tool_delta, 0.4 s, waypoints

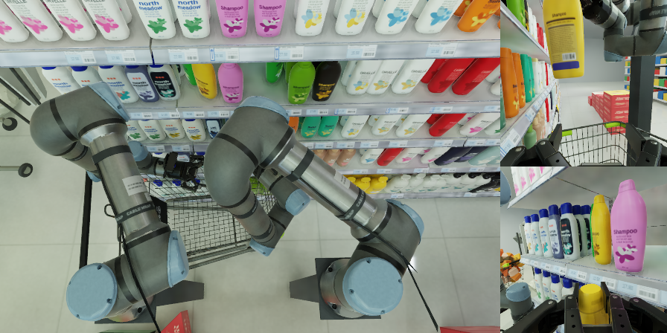R -69 924 470, -66 5 75, 75 8 65, 33. L -170 1179 425, 98 0 -19, -19 0 -98, 87. Camera 948, -1 93 37, 100 1 0

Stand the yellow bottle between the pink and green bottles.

R656569493476505494467 L500500500500500500501
